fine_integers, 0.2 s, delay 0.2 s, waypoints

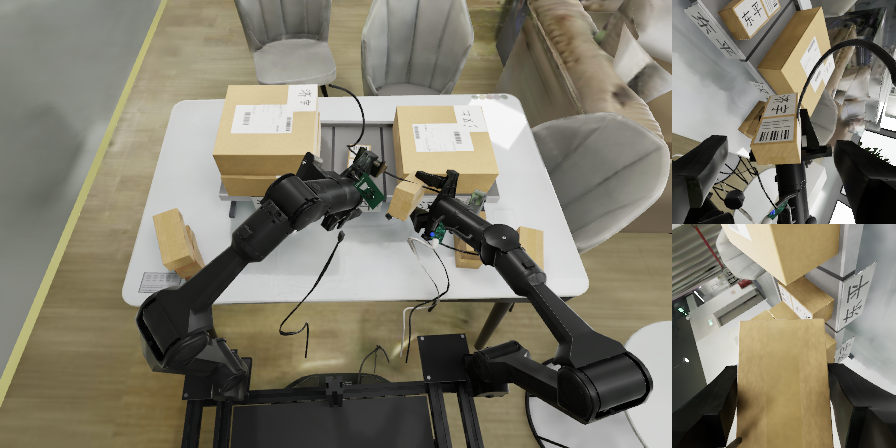R 329 -131 279, 78 53 -33, -50 23 -83, 62. L 265 -12 382, 53 -55 -65, 44 -48 76, 83. Camera -136 49 954, 50 0 -87, -1 -100 -1
32887,-13102,27899,-14202,12860,-3227,6176,26511,-1233,38164,21459,8467,4102,8302

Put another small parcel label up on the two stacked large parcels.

32002,-12091,29759,-13447,12643,-2509,5088,25674,-3420,38325,20993,8640,2978,8360
